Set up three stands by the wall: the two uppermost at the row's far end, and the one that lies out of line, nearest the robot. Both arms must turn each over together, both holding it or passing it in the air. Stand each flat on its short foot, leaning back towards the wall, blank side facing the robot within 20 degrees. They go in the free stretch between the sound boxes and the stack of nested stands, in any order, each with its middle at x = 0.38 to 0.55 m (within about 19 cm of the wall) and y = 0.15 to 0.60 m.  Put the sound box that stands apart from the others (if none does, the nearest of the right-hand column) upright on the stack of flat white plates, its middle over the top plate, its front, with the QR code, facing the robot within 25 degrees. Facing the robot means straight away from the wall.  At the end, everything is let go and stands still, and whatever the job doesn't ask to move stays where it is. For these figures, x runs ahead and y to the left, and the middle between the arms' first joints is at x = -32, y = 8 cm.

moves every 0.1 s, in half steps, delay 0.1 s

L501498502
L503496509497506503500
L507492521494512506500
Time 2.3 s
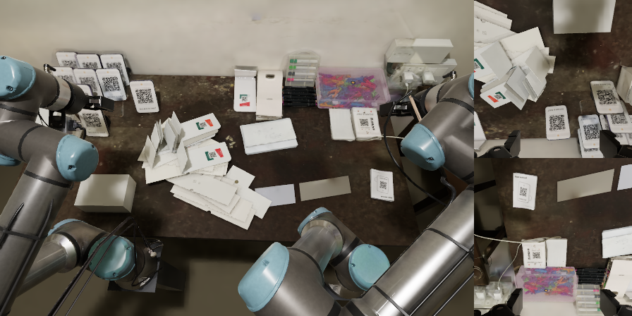C563 R609660366505588548400502505087 L400663376501588547400499505088

L513484538489520510500
L516478556483526512500
L522476573478534516500
L524478591472542518500
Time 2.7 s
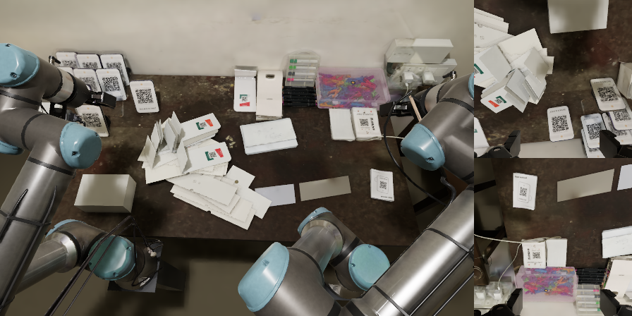C563 R609660366505588548400502505087 L401661381501591541401495514088

L526482609468550517500
L528492628463556516500
L527504645461562515500
L523518659460568511500
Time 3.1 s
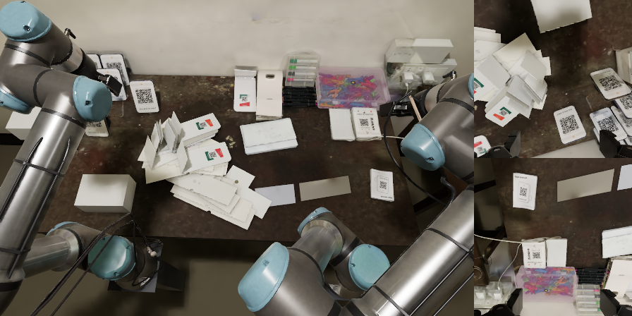C563 R609660366505588548400502505087 L405660394501596528407491536088

L519536671458572508500
L513556679458574501500
L506578683457576497500
L498600684457576491500
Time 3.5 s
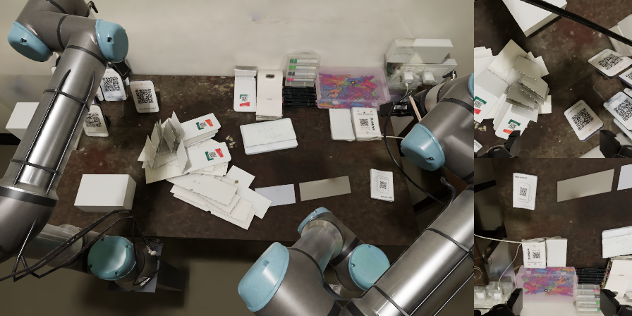C563 R609660366505588548400502505087 L407664414504599509422497563088

L488620681460574486500
L479638673460572480500
L474652662462570475500
L467664648465566471500
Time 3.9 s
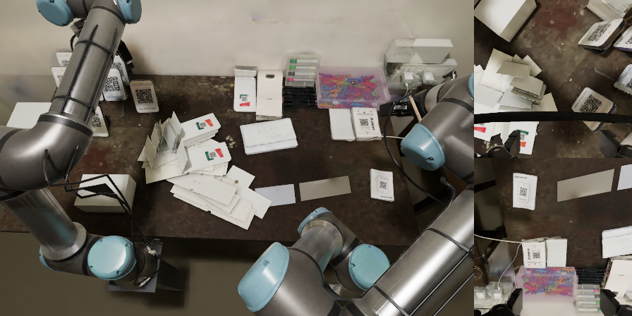C563 R609660366505588548400502505087 L406679436510599489445514583088

L462670633468562468500
L458672615474556466500
L457670599476550466500
L459660581480544466500
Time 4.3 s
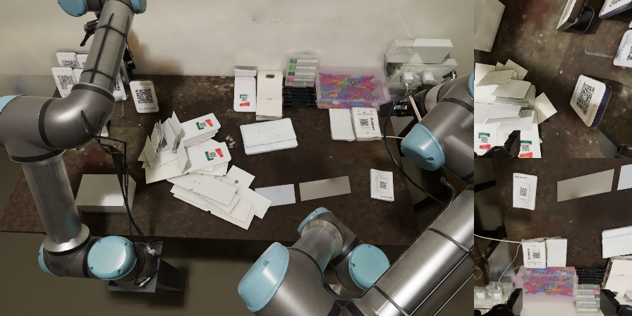C563 R609660366505588548400502505087 L402697450516595475468529590088

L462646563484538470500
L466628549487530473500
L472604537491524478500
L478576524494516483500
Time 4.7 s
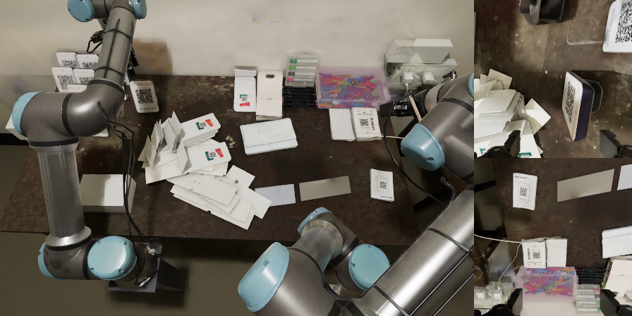C563 R609660366505588548400502505087 L398715458523591464487539591088

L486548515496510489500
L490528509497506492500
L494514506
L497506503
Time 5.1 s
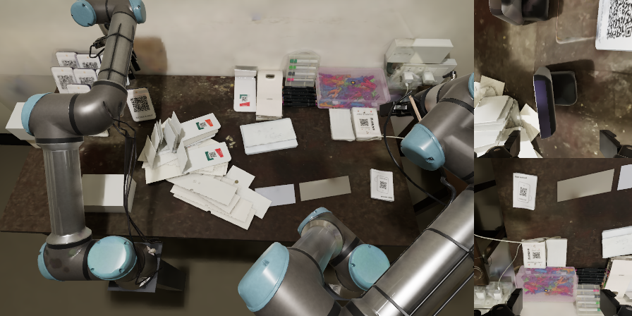C563 R609660366505588548400502505087 L396722460526588461495542591088

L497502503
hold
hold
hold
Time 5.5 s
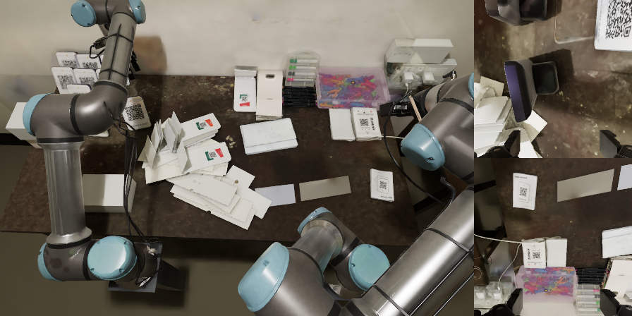C563 R609660366505588548400502505087 L396722460527588461495542591088

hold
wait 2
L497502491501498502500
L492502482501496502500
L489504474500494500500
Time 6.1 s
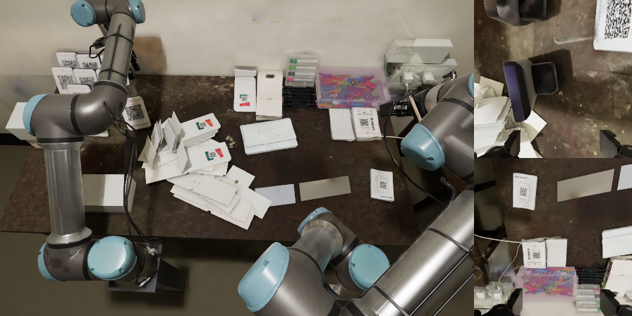C563 R609660366505588548400502505087 L395722461527588461495542591088

L485504467500492500500
L484504463500492500500
L483504461500492500500
L483504461500492500500
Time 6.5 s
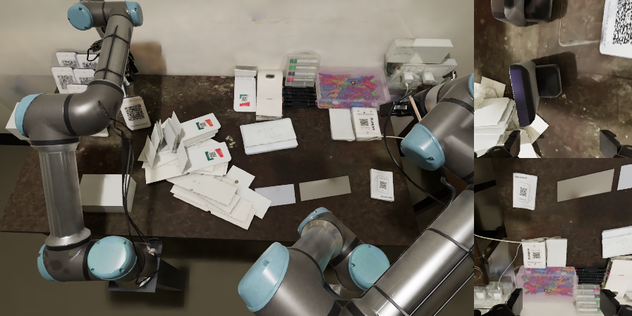C563 R609660366505588548400502505087 L394723457528588462493542591088

L481504462500490500500
L481504462498490501500
L480504460498490501500
L482504459498490501500
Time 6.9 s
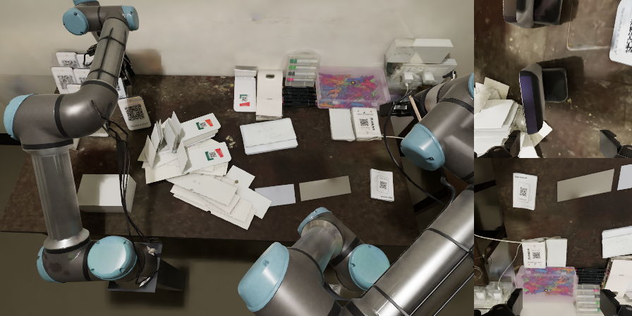C563 R609660366505588548400502505087 L391723453529588463489542590088

L482506459500492500500
L482506459500492500500
L483506461500492500500
L483506461500492500500
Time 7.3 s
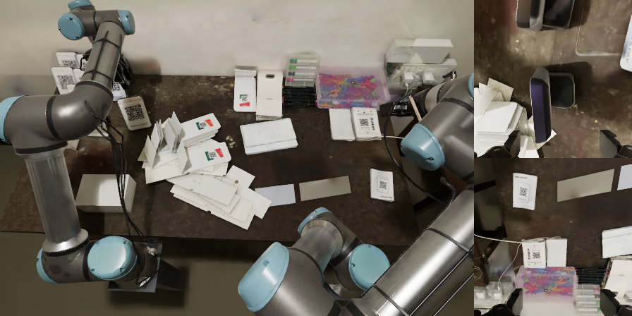C563 R609660366505588548400502505087 L389724449530588464486542590088

L483504461498490501500
L485506461498492501500
L487508462498492501500
L492514465500494500489
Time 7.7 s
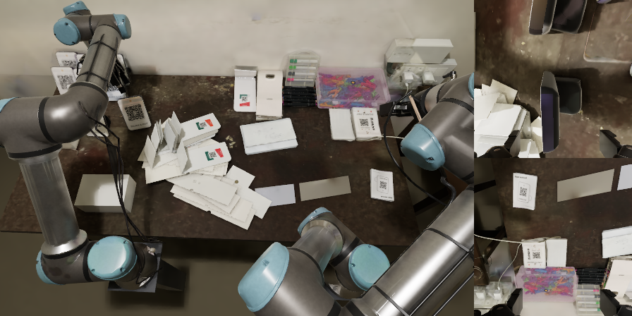C563 R609660366505588548400502505087 L387724444532588465482542589088

L498518469500496500489
L503524472500496500479
L508528474500498500479
L511532477500498500476
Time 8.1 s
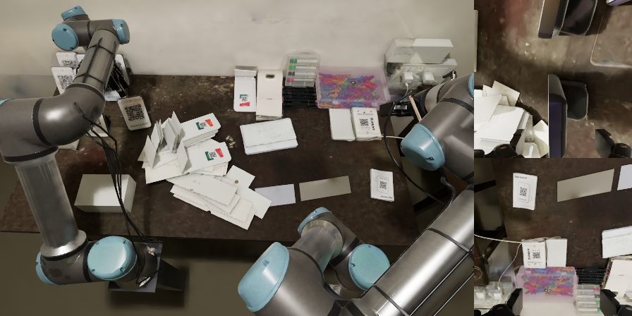C563 R609660366505588548400502505087 L387727441532588466481542589076

L513534481500500500479
L514536485500500500478
L515536487500500500481
L513534487498500501485
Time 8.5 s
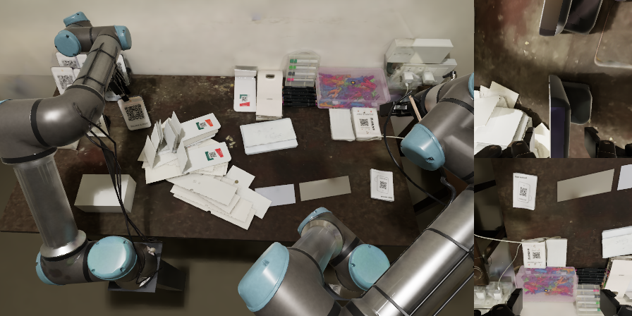C563 R609660366505588548400502505087 L388731439532588466481541589055

L513530487498500501488
L511522490498500501460
L510516491500500500460
L506510494500500500460
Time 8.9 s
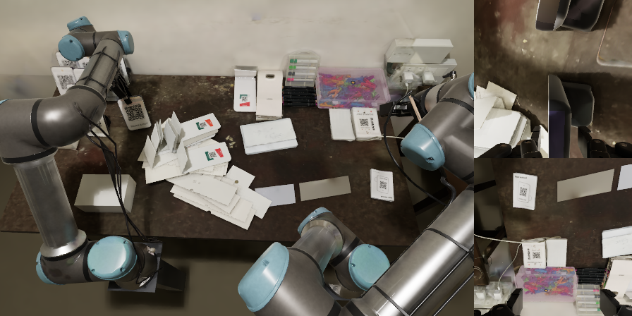C563 R609660366505588548400502505087 L389734438532588466480542589044

L504506494500500500460
L504504494500500500468
L503502495500500500475
L503492497497500499475
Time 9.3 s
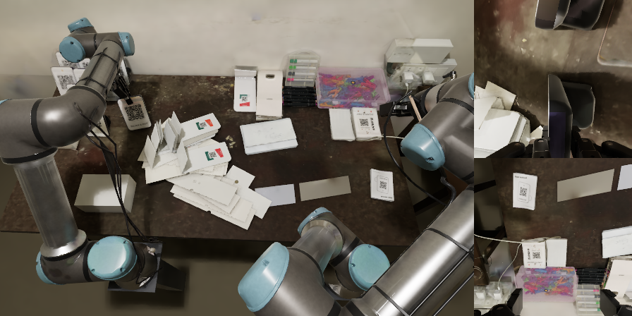C563 R609660366505588548400502505087 L389734438532588466480541589025

L503484497497500499475
L502474499497504499490
L501466504
L499462511502510499490
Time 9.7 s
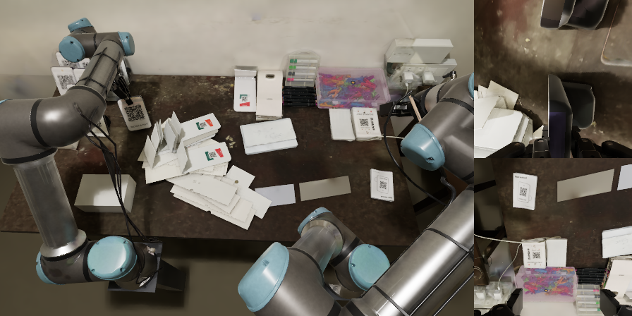C563 R609660366505588548400502505087 L389733437533588465481543588025

L501460515502514499490
L499460517503518501490
L498462520501520502490
L498462520501520502490
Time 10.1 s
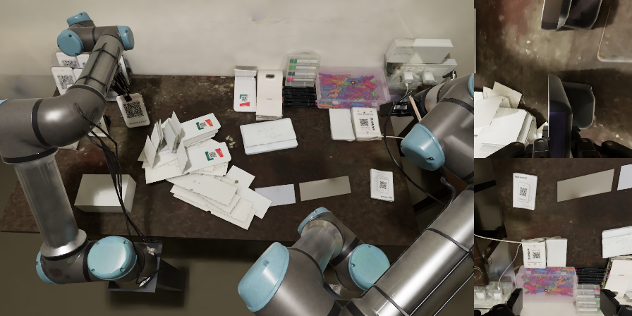C563 R609660366505588548400502505087 L389729438531588464485542589025

L498464520500522500490
L499472515500516500490
L499480511500512500490
L499488509500506500490
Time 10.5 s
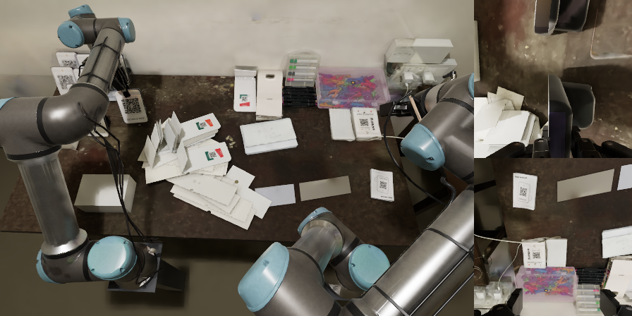C563 R609660366505588548400502505087 L389725440528588461493542590025

L500492506
L499496504
L499496504
L499498503
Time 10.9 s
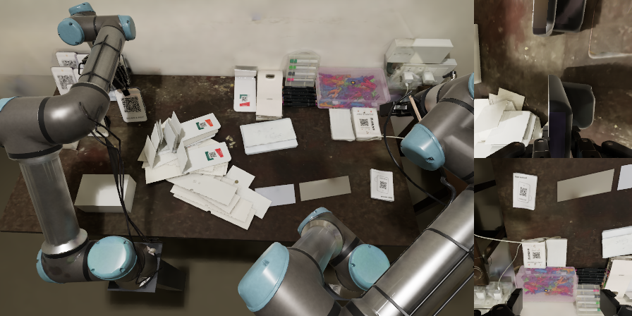C563 R609660366505588548400502505087 L389724441527588461494542590025

hold
hold
hold
hold
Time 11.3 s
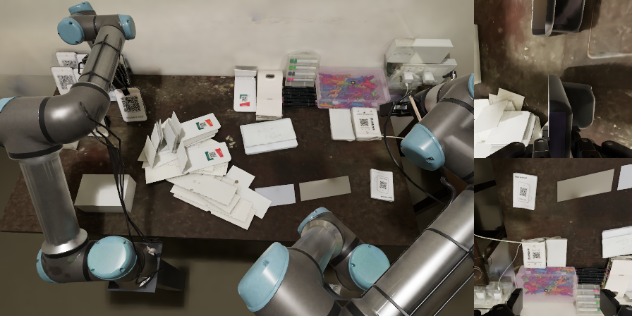C563 R609660366505588548400502505087 L389724441527588461494542590025

L521498506
L582494524501502502490
L673486544503504501490
L783476558503506503490
L750480550503506501490
L831472540503506501490
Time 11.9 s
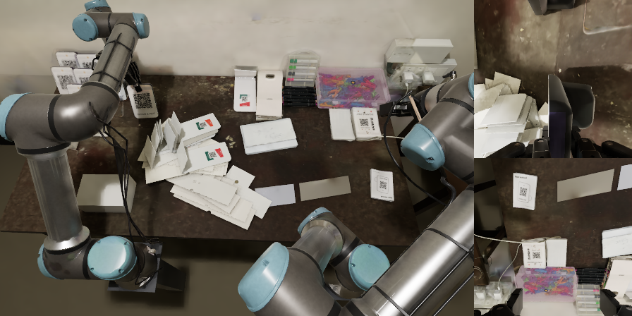C563 R609660366505588548400502505087 L411722447525589461495541591025

L754478523
L836470503503506501490
L762476495
L845468466502508499490
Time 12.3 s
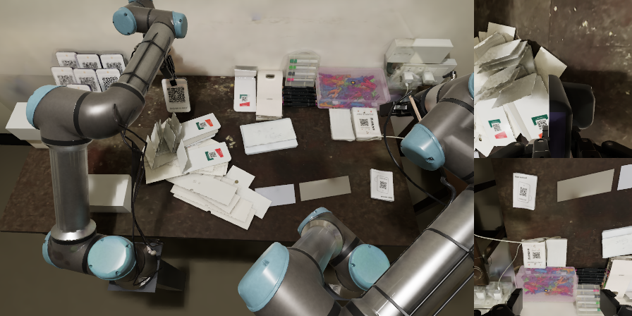C563 R609660366505588548400502505087 L446719449524589461497541591025

L767476466502506499490
L701482469
L758474438499506498490
L700480449
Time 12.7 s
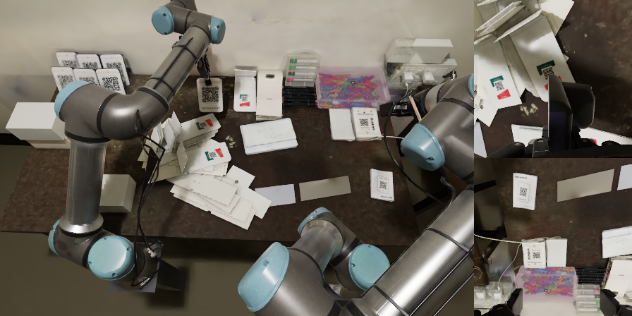C563 R609660366505588548400502505087 L477716446523589461500540592025

L778470410497506497490
L717476424497506497490
L754470395497506497490
L689478416
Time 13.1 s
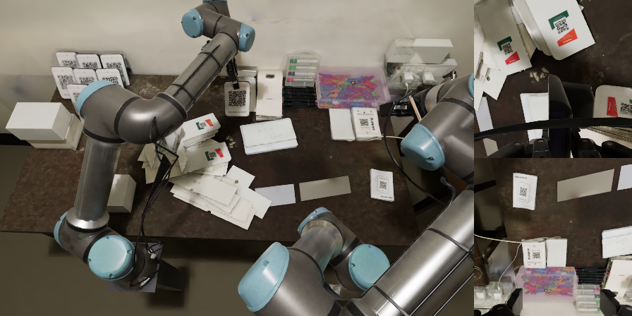C563 R609660366505588548400502505087 L506713437523589460502541591025

L696476404497504499490
L661480413
L617486434
L576490456
